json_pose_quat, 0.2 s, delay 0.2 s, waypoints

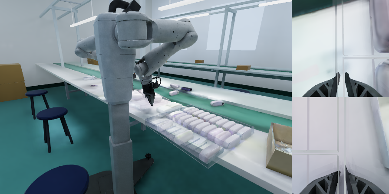R 231 75 26, 23 0 -97, 1 -100 0, 12. L 229 449 27, 32 1 -95, 1 -100 -1, 12. Camera -215 -775 395, 41 86 -31, 90 -43 0
{"right": {"position": [0.231, 0.075, 0.026], "rotation": [0.000, -0.993, -0.004, -0.116], "gripper": 0.012}, "left": {"position": [0.229, 0.449, 0.027], "rotation": [0.003, -0.987, -0.004, -0.162], "gripper": 0.012}}

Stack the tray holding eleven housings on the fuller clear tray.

{"right": {"position": [0.238, 0.077, 0.082], "rotation": [0.004, -0.993, -0.008, -0.118], "gripper": 0.000}, "left": {"position": [0.237, 0.450, 0.082], "rotation": [-0.003, -0.986, -0.004, -0.166], "gripper": 0.000}}
